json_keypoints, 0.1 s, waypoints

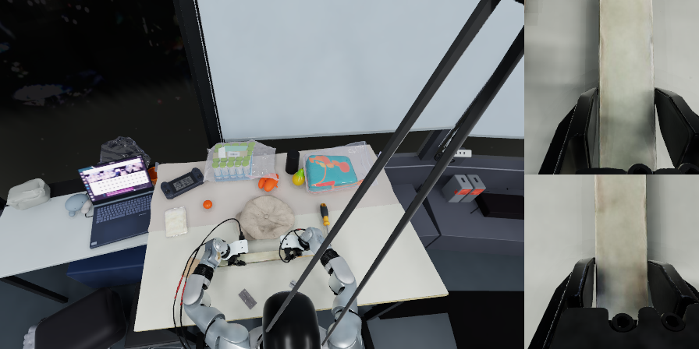R 339 -26 36, -7 54 -84, 99 11 -1, 37. L 320 143 36, 6 -58 -82, -99 -12 1, 38. Camera -58 54 1034, 63 1 -77, 0 -100 -2
{"right": {"points": [347.3, -91.7, 136.0, 310.4, -29.6, 36.1, 367.0, -23.1, 35.4]}, "left": {"points": [312.5, 211.6, 133.3, 291.0, 139.2, 35.7, 348.7, 145.9, 35.3]}}

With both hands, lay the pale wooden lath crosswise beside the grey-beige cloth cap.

{"right": {"points": [345.1, -91.6, 118.1, 315.7, -28.7, 18.0, 357.6, -24.0, 17.5]}, "left": {"points": [310.3, 210.3, 116.9, 297.1, 138.0, 19.7, 338.6, 143.0, 19.4]}}
